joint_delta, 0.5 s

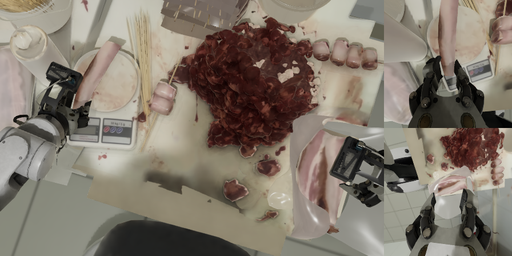R joints 65 -21 -66 -110 -6 -47 37, 370 -262 255, 9 49 -87, 98 -18 0, 61. L joints 103 -44 -81 -118 49 19 -44, 375 314 64, 62 -6 -78, -10 -99 -1, 28. Camera 204 -4 1222, 16 5 -99, 29 -96 0

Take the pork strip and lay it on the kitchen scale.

R500500500500500500500501 L503495511488512514498472
